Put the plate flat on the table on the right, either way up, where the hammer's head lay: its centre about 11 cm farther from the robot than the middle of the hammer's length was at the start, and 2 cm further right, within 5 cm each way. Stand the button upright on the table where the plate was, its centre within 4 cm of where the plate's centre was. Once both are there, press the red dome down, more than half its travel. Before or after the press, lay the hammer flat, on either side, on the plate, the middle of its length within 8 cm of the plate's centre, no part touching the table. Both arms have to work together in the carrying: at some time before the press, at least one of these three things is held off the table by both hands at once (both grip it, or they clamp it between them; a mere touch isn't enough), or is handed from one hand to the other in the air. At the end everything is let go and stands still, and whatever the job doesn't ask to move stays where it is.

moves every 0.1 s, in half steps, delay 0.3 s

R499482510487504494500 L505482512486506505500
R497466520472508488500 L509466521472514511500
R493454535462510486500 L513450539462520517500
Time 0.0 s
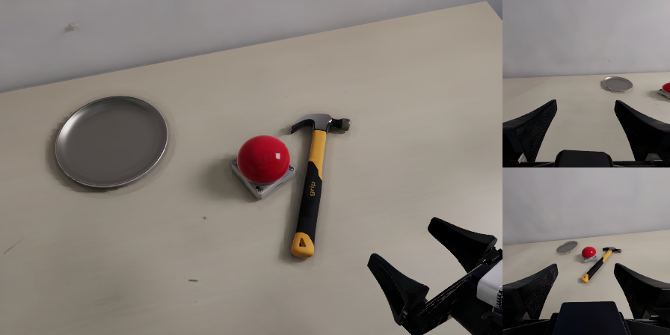C557 R545628309442523578582523553100 L414629275468522592595507531100

R488452546459512485500 L514448549462522519500
R481462557457514482491 L513456561459522522495
R476470566457514482491 L513464570459524522495
R474484574459516483488 L514474578461524523489
R473494580461516481493 L515482585463524523491
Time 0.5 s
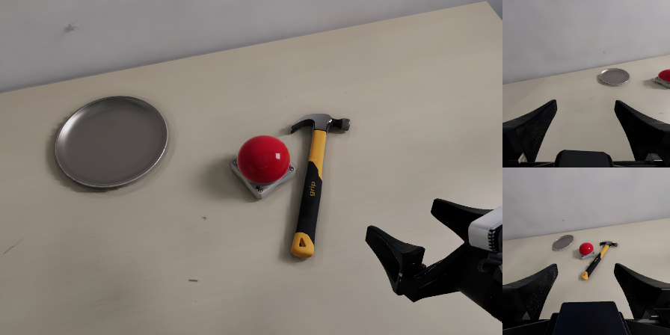C557 R543620315450546573587527542096 L416621282475539589596522517098

R481500557473510486500 L513490561475516518495
R483508557474510487493 L515498562475516516491
R481516565473512486493 L517504569475516518491
R482516561474510487500 L516504566477516515495
R483524564474512489492 L519510569477516517491
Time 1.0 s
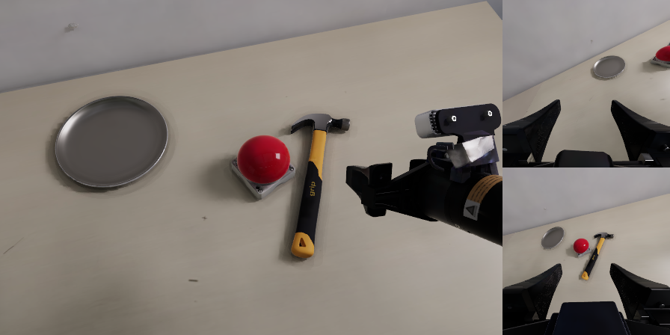C557 R539618327461567564592528527083 L418617295481555581593536498085

R484534568473512486492 L522518574475518518491
R484534566474514489500 L524518573477518517500
R484542566474514489493 L527526571478518519491
R487550565474514489493 L530532572478518519492
R486554567473514486500 L532534573478518519500
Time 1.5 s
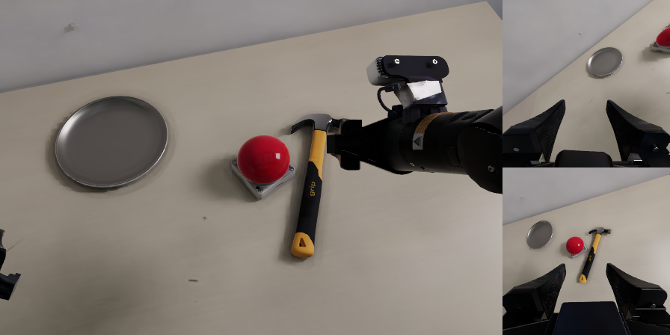C557 R534623340472581551596523516071 L421620308483567573588543481071

R490560561474514487493 L533540571478516519491
R493564558474514487493 L535546569478518519491
R497566557476514488500 L536550567478518519495
R501548542482510489500 L526536548486514515500
R504550538484508490494 L527540545486512515491
